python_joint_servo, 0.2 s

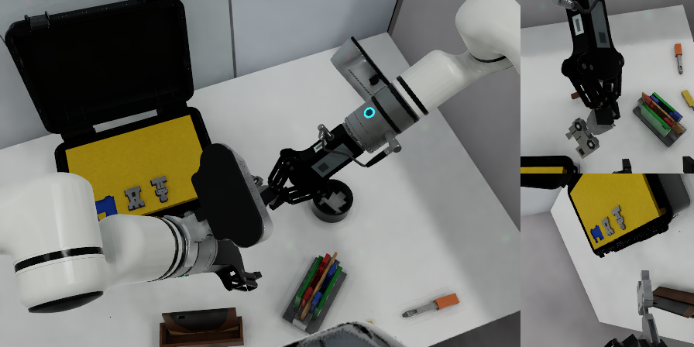R joints 41 73 -130 -51 -41 -76 189, 342 -99 274, -8 83 -55, -39 -53 -75, 8. L joints -79 -77 152 108 -69 -46 -9, 291 -38 253, 16 -42 -89, -99 -2 -16, 62. Camera 90 12 841, 45 -17 -88, -35 -94 0
right.servo_j([0.720, 1.274, -2.274, -0.884, -0.711, -1.324, 3.303])
right.gripper.move(0.008)
left.servo_j([-1.374, -1.341, 2.658, 1.892, -1.204, -0.809, -0.164])
left.gripper.move(0.062)

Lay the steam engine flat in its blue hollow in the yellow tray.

right.servo_j([0.704, 1.378, -2.254, -0.887, -0.771, -1.325, 2.989])
right.gripper.move(0.000)
left.servo_j([-1.198, -1.091, 2.685, 1.973, -1.367, -0.553, 0.365])
